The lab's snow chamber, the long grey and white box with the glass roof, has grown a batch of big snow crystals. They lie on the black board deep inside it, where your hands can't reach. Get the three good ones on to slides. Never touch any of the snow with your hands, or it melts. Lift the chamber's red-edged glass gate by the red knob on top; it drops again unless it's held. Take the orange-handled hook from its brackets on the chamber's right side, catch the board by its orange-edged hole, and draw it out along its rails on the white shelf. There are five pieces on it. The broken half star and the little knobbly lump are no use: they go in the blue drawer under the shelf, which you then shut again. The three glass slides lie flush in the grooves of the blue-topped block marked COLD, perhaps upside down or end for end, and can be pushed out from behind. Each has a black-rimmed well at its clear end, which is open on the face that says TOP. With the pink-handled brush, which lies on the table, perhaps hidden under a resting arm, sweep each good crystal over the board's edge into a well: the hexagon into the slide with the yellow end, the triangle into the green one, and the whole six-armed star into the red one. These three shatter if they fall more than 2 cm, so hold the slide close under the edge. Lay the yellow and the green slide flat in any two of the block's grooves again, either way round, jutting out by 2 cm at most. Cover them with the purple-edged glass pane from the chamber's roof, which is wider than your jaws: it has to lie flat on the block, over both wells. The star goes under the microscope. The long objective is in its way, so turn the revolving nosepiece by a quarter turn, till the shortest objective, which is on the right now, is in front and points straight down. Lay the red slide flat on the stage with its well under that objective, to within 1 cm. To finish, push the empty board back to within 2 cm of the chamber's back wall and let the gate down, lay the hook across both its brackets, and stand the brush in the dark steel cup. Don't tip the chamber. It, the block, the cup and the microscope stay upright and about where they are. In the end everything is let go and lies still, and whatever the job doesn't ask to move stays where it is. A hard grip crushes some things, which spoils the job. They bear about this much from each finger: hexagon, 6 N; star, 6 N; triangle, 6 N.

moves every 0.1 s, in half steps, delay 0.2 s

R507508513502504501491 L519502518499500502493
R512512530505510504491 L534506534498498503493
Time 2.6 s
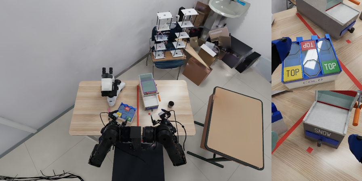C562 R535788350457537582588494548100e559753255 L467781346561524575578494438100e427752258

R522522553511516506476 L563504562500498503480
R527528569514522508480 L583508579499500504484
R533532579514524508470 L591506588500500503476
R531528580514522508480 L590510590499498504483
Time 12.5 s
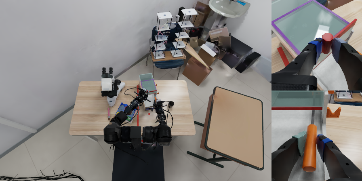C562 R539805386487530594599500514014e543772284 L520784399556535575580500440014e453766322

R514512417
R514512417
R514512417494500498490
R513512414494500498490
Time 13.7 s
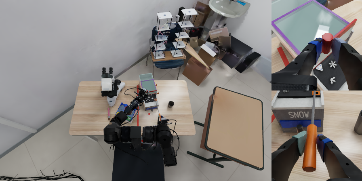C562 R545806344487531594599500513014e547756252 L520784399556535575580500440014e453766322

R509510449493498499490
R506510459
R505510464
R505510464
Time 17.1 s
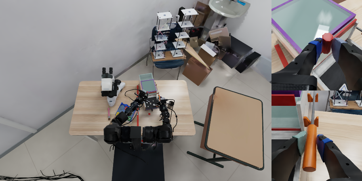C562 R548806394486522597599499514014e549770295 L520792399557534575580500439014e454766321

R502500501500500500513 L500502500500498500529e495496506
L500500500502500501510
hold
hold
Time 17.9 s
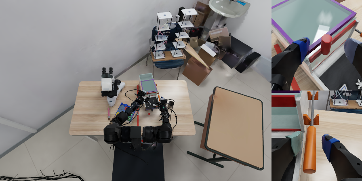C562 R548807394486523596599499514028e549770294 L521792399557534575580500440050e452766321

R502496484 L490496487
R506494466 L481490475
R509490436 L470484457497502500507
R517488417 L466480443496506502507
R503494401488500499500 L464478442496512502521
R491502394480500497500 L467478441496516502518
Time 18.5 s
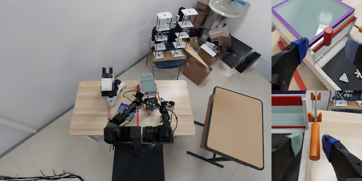C562 R548803385485521597599500515028e549770285 L515789392557535574579501438056e445767318

R470522395472500496506 L467478444495518504528
R457542398465500496506 L466476446495518504519
R442568425461500495507 L472478458496514502519
R431586449462500496500 L479486466496510502511
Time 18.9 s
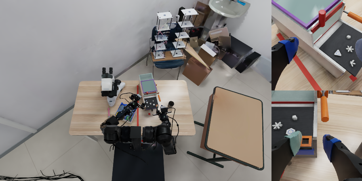C562 R545807366487539591599499514034e549767271 L507785382565539566571501430090e433765313

R437574477474500498500 L490494480499504502506
R453558492481500498500 L496498492
R476528502491500498500
R490508503
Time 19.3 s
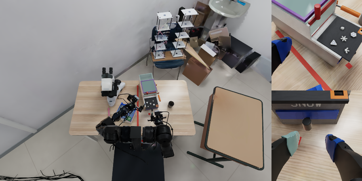C562 R534822359489558581599499515038e545767268 L505784377567540562568501427100e428763311

hold
hold
hold
hold
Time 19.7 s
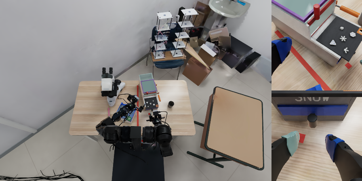C562 R533823359489559580599499515038e544768269 L505784377567541562568501427100e427763311

R498506509 L477508500493494499500
R496512518 L453514499486490502500
R493520535 L413526498478480506488
R492526547 L391530497472474506488
R493520545 L380536495468472508484
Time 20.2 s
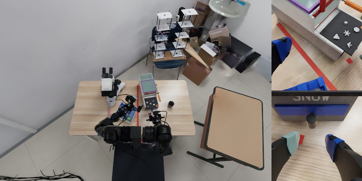C562 R533826362489559580599499514038e543769273 L496786377562547563573495432096e424761308

R493514535 L381534496469472507490
R495506519502500501486 L381534496471472508485
R495502506500500503486 L380536495468472508490
R496500502500498503468 L381540494468470508485e479478478
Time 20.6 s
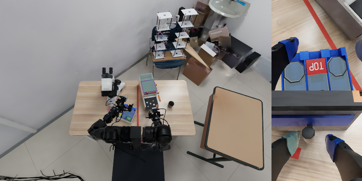C562 R532829369490559580599499514032e542772279 L473793376547563561585485450076e415755302

R497500500500498500475 L378542494469470511490e484482482
R505498484500500500485 L383548488467470510485
R507498468500500500484e516492472 L382552489466470511489
R506498456500500500484e518488464 L391564484462468513487
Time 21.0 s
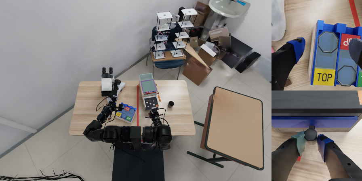C562 R531829368489559580599499515016e542771278 L449801374531579553594482472058e411751299

R504498455 L398568484461468515492
R504498455 L418580482458468518495
R506498456 L434594477456470521500
R506498466 L461580482464478517500
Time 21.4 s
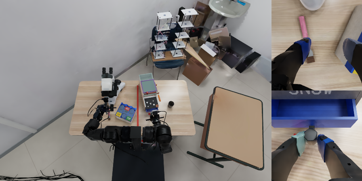C562 R533829360489559580599499514016e544769273 L428815370511594533599489499045e412751303

R504498475 L474562488473484515500
R503498487502500501524 L490532497487492507500
R502498494502500501524 L498512499
R501500498500500500519
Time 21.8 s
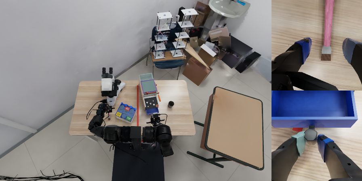C562 R533829355489559580599499514020e545768269 L423828367499599514599500511045e418755310

hold
hold
hold
hold
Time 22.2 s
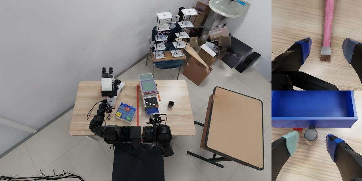C562 R533829355489559580599499515039e545767268 L423828368498599514599500511045e419756311

R501490486
R502480474
R507478465
R511480463
R510488477
R507496491
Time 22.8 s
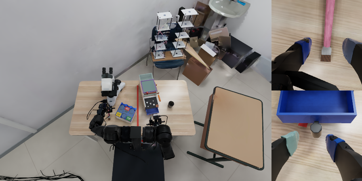C562 R533825350487558580599500516039e546765264 L423828368498599514599500511045e419756311

R507500501
R508498503
R506500502
R506500502
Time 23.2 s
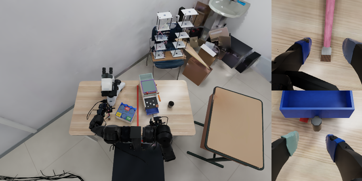C562 R533825348487559580599500516039e546764262 L423828368498599514599500511045e419756311

R504500501
hold
hold
hold
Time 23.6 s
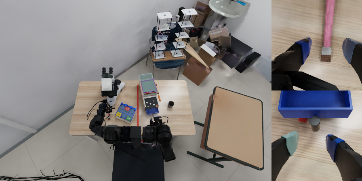C562 R533824348488559580599500515039e547763261 L423828368498599514599500511045e419756311

hold
R500500490502488501500 L502510501
R499498479502478501500 L502520504
R501504460502460501500 L505534506
R496506449503448502500 L507542508
R496512446502444501500 L504540505
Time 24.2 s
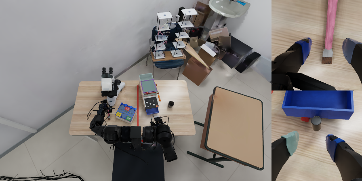C562 R533823346475556579596501530039e552762262 L423832368498599514599500512045e421757312

R489514449502442501500 L502532501
R485514451502440501500 L499516502500500500482
R486512456503442502500 L500506500500500500482
R485512458503442502505 L500500503502500501463
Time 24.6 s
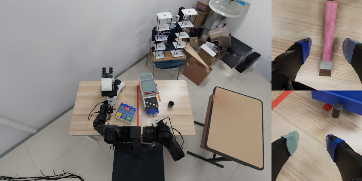C562 R531825336445553565577501564039e562758265 L423838369498599513599500512037e425759315

R485514458500442503505 L502500501500500500472
R486512459502442501500 L502500501501502498486
R488510460503444502500 L503500502501502498488
R491508470502454504500 L500486500500500500488
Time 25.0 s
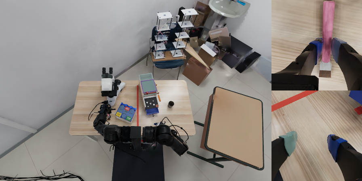C562 R528827327423550539545501589043e568757274 L423838369498599514599500512013e425759315

R493508479502466501500e510500546 L498472496500500500489
R495504491500482500500e509496530 L501456483500506500490
R499502494500492500500 L497448465498510499490
L516452424494528495490
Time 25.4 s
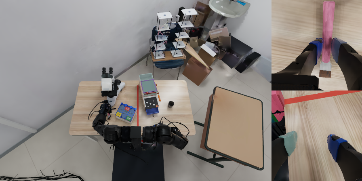C562 R526828322415548520523500597043e570758282 L423833368498599514600500510013e421757311

L529462391489544491490
L550468377485554491490
L564464385486556492490
L587462398487560490490
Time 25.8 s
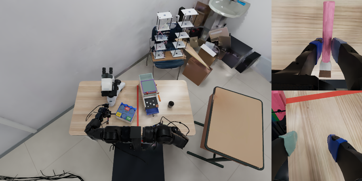C562 R526828322414548520522500598043e571757283 L428825349505600507599496485013e411750301

L597466401486562489490
L610470421489562489490e506514492
Re508494509 L617474431491564488490e520536503
Re510492510 L630484449495564486490
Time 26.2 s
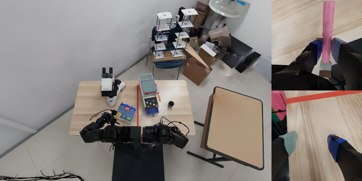C562 R526828322414548519522500598043e571757284 L445818332510599495584489447013e409748297

L632490461497566488490
L634500480504568488490
L633510489506568489490
L628526498509568492490
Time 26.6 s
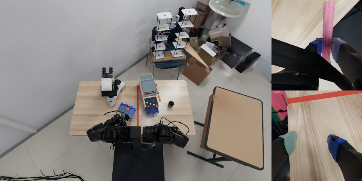C562 R526828322414548519521500598043e572757285 L471817323514598488550483415013e419758302

L623538507513568493490e597536561
L614554513518568496490e602528549
L608564518524568498490
L574564509516548499490
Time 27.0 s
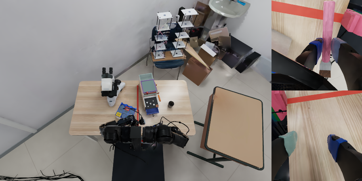C562 R526828322414548519522500598043e572756285 L497823325515599491503491400012e437767311

L542558505510530500490
L508552506506514505490e532514475
Re505494509 L497546500502504504490e524516466
Re505494509 L501526488494498501490
